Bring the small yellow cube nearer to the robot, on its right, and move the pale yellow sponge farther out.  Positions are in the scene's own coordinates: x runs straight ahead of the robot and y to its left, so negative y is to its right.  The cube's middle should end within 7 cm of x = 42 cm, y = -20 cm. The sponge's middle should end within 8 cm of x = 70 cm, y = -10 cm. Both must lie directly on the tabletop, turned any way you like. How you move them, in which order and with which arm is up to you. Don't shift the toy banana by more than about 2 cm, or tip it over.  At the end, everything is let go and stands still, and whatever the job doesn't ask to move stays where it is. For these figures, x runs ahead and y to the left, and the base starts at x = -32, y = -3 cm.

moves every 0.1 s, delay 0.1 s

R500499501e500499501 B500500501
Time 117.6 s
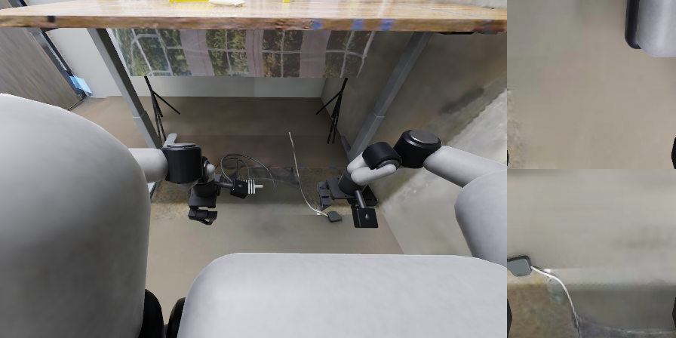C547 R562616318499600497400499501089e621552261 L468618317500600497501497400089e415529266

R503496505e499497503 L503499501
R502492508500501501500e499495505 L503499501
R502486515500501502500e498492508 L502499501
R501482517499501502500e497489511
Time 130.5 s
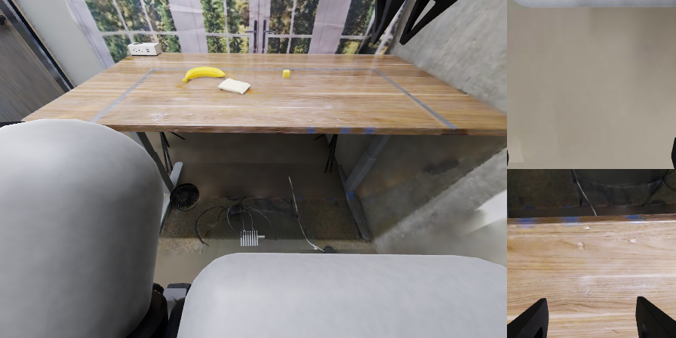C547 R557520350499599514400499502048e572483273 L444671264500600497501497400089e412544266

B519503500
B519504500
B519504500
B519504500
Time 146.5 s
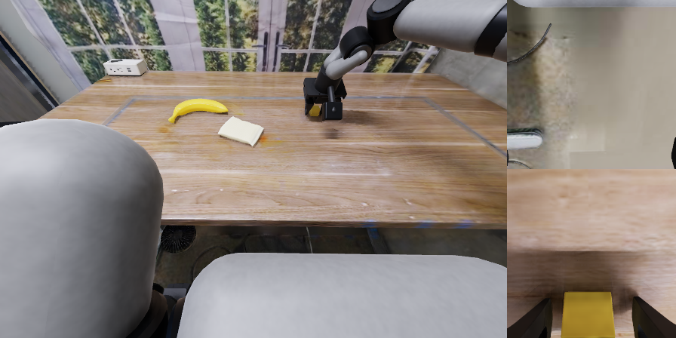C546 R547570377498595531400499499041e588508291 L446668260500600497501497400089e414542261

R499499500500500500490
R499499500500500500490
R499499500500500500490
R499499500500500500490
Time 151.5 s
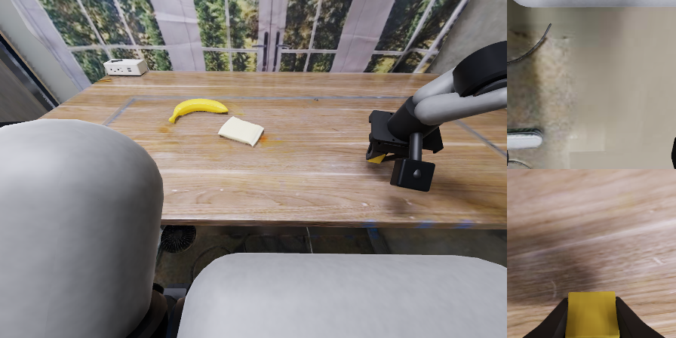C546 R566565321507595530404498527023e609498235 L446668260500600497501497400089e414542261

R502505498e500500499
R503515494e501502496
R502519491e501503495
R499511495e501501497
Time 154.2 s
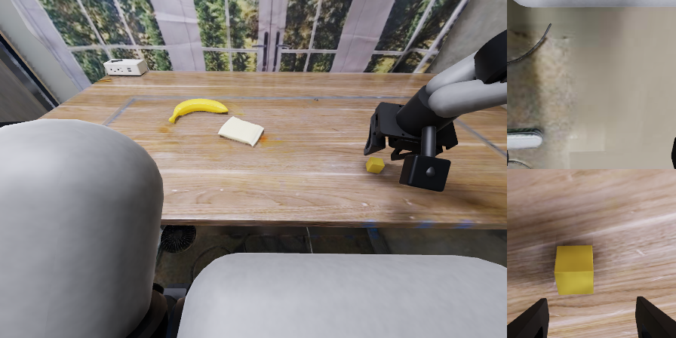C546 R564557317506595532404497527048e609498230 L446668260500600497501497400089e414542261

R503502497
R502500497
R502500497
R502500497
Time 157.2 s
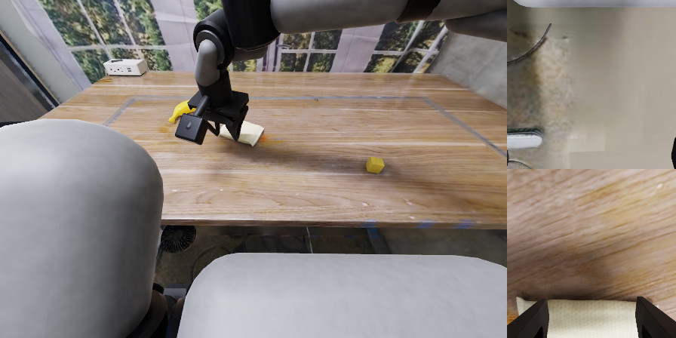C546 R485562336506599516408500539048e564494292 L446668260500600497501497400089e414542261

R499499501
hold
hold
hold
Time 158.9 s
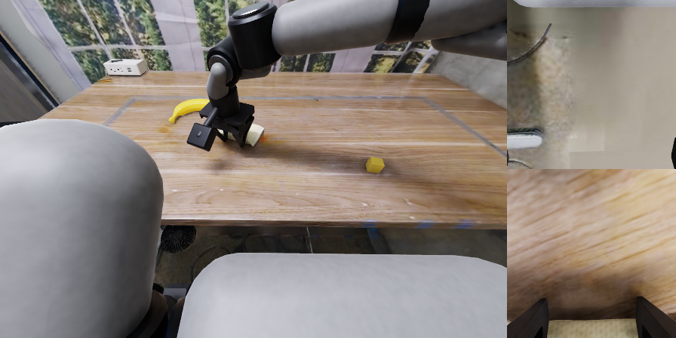C546 R489570341508599514413500549048e564497294 L446668260500600497501497400089e414542261

R501500512501512500500
R503501511501512499500
R504500511501512499500
R505501510500512499500
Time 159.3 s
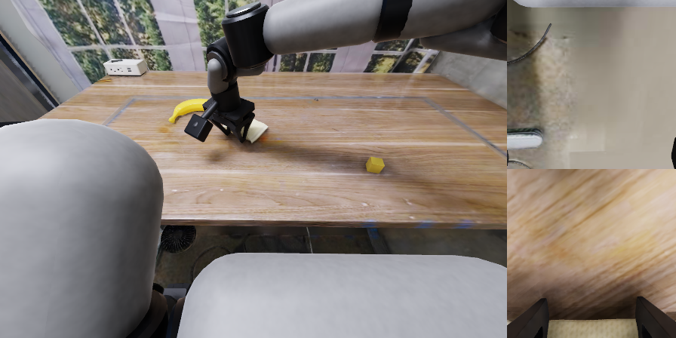C546 R489570346510598514423498564048e560497294 L446668260500600497501497400089e414542261

R505500510500512499500
R508501509500508499500
R511501508500504499500
R513501508500503499500
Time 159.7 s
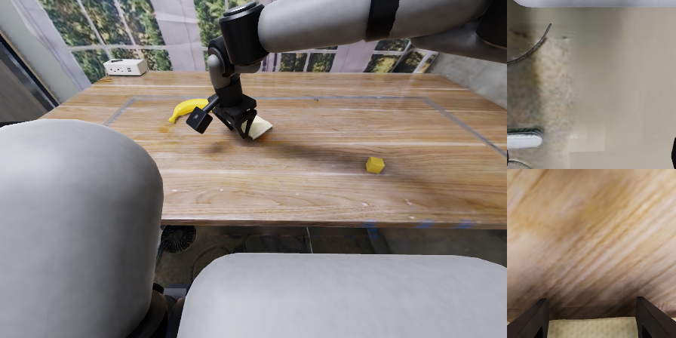C546 R491570350512598514431499572048e559498295 L446668260500600497501497400089e414542261

R514500510501503499500
R515501511501503499500e502496496
R515501510500503499500e501496497
R512499508
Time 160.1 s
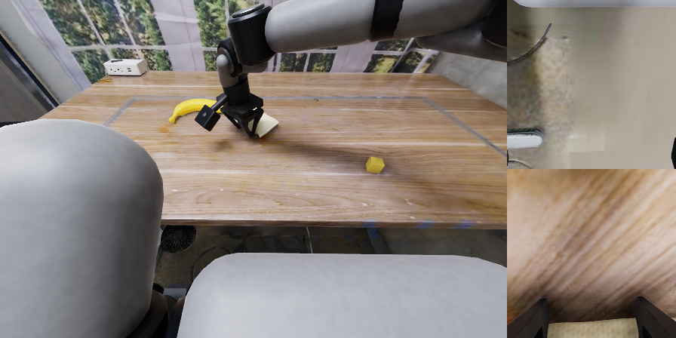C546 R497570353514598513435500576048e560497294 L446668260500600497501497400089e414542261

R513500509
R513500509501500499500
R514500509
R514501509
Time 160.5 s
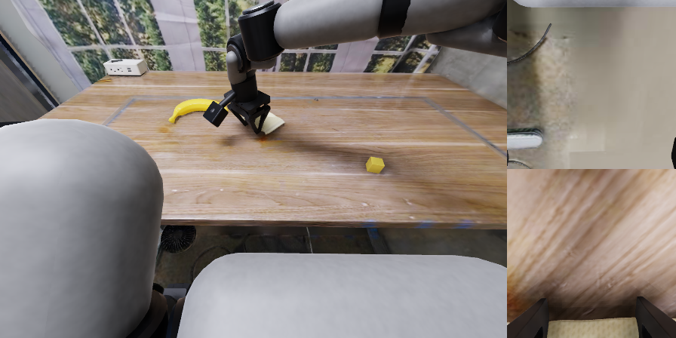C546 R501570355515598512436500577048e561497294 L446668260500600497501497400089e414542261

R514500510
R515501510
R513501509501499499500
R514501509
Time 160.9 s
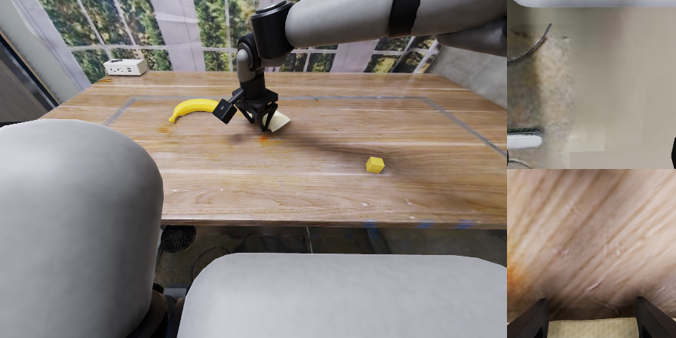C546 R506570359515598512436500577048e564497293 L446668260500600497501497400089e414542261

R514500509
R515500510502499499500e503497497
R515500510e502497497
R514500510
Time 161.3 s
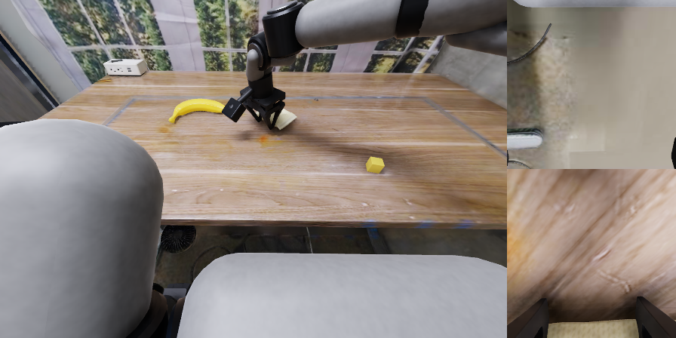C546 R510570361516598514435500576048e565497293 L446668260500600497501497400089e414542261

R516499511
R513500510501500499500
R512501510
R512501509
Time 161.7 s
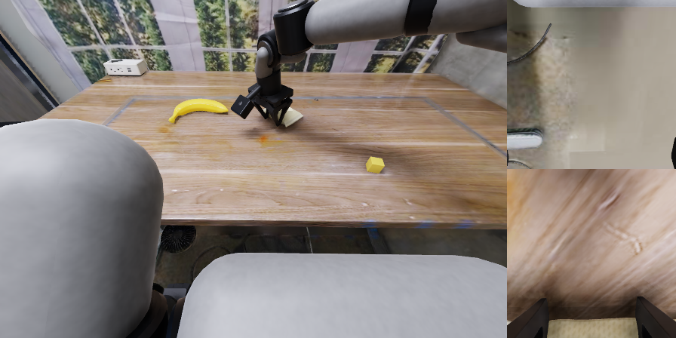C546 R515570365517598514436500577048e567497293 L446668260500600497501497400089e414542261

R513501508
R516500510502499499500
R516500510
R514500510
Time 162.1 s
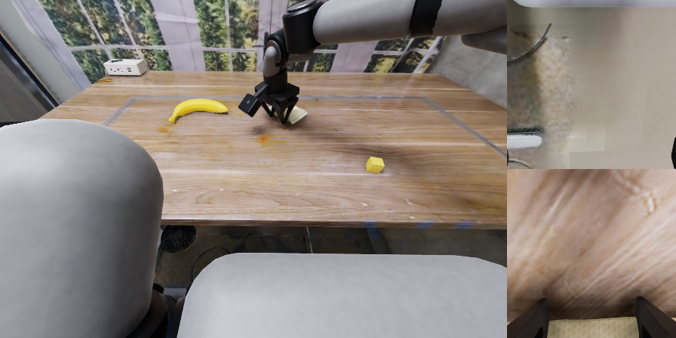C546 R520570368517597514436500577048e568498293 L446668260500600497501497400089e414542261

R512500509
R511500508
R509500508
R509500508501499499500
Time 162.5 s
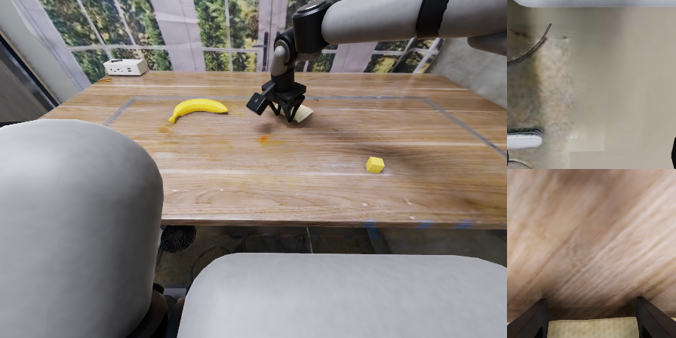C546 R525570370518597514436500577048e570499293 L446668260500600497501497400089e414542261

R509500507
R508500506
R507500505
R508500505
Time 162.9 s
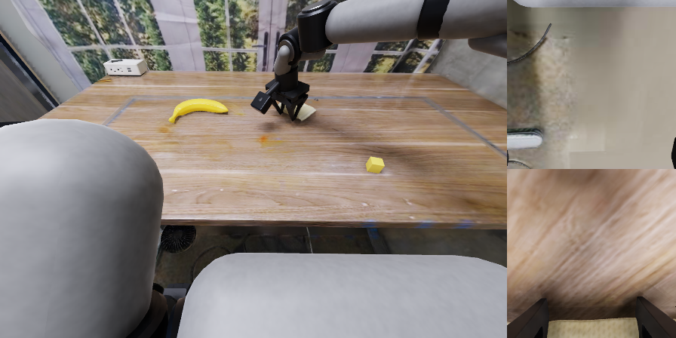C546 R527570372518597515436500577048e570499293 L446668260500600497501497400089e414542261

R508500505
R507500505
R507500504501499499500
R506500504
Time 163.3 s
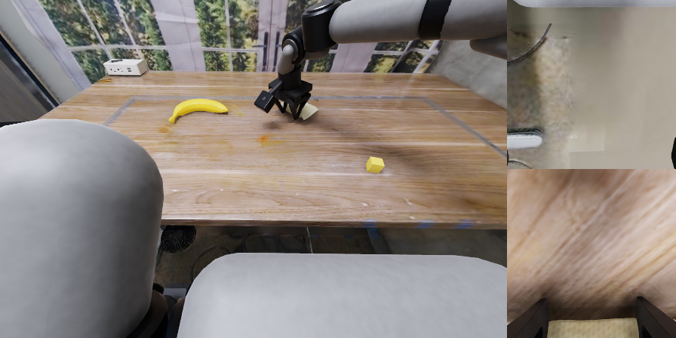C546 R529570374519597515436500577048e571500293 L446668260500600497501497400089e414542261

R505500504
R506500504
R506500504
R507500504
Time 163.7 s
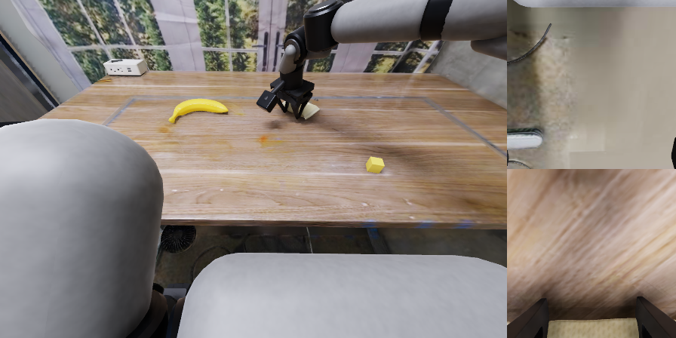C546 R530570375519597515436500577048e571500293 L446668260500600497501497400089e414542261

R506500503
R505500503
R506500504
R506500504
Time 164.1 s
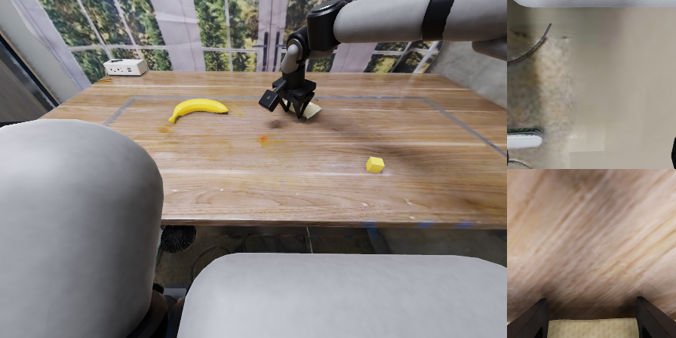C546 R532570376519597515436500577048e571500293 L446668260500600497501497400089e414542261

R504500503
R503500502
R502500501
hold
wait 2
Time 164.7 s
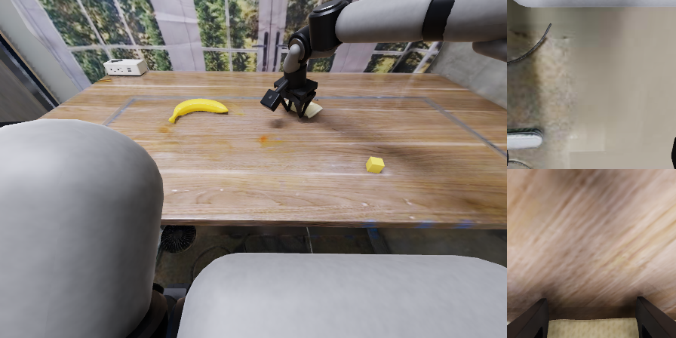C546 R533570376519597516436500576048e571500293 L446668260500600497501497400089e414542261

hold
R492483494502500499500e498490494
R474448476504500498500e494471480
R461422457504500497500e489457467
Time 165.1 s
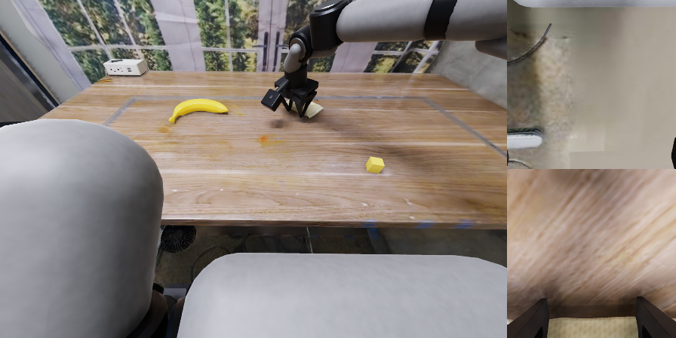C546 R532565373521596517436500577048e571497290 L446668260500600497501497400089e414542261

R463428459504499497500e488461469
R483465478502500497500e493481484
R500497493
R505506498498502499500
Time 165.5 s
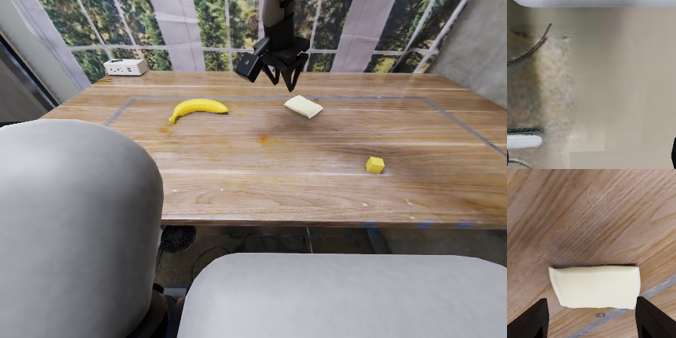C546 R520546363523595522434498575048e568487283 L446668260500600497501497400089e414542261

R502501498
hold
hold
hold
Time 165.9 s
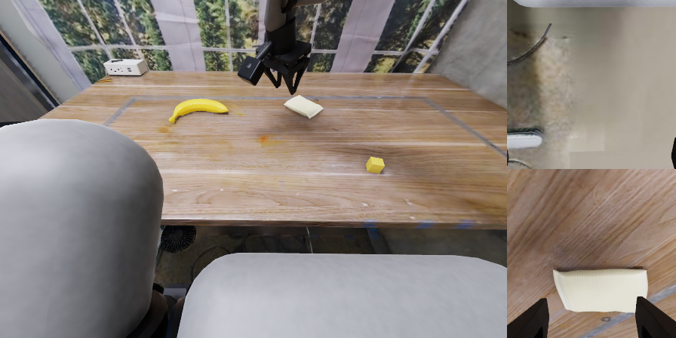C546 R521547363523595522434499576048e568487283 L446668260500600497501497400089e414542261

hold
hold
hold
hold
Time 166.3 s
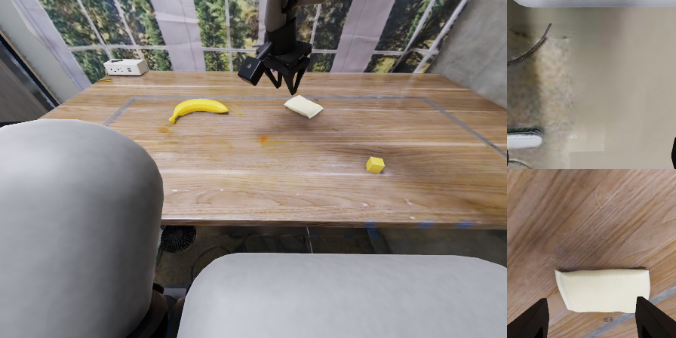C546 R521547363523595521435499576048e568487283 L446668260500600497501497400089e414542261

hold
hold
hold
hold
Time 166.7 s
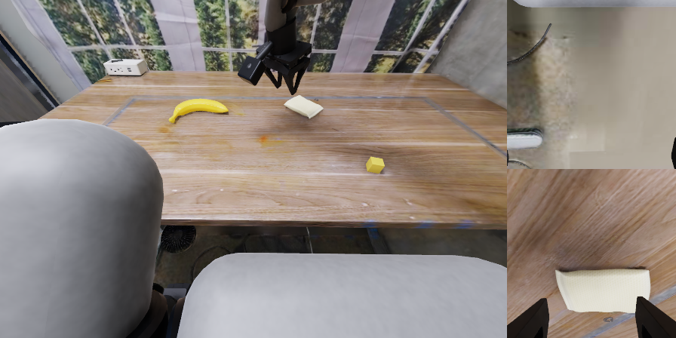C546 R521547363523595521435499576048e568487283 L446668260500600497501497400089e414542261

hold
hold
hold
hold
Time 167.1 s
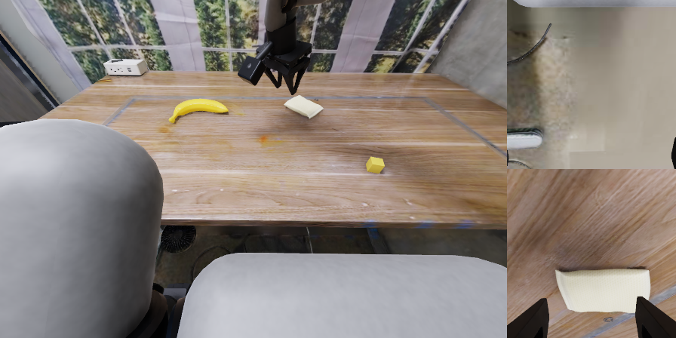C546 R521547363523595521435499576048e568487283 L446668260500600497501497400089e414542261

hold
hold
hold
hold
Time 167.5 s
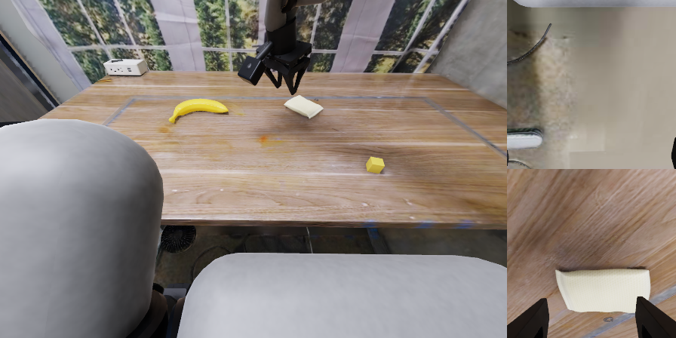C546 R521547363523595521435499576048e568487283 L446668260500600497501497400089e414542261

done
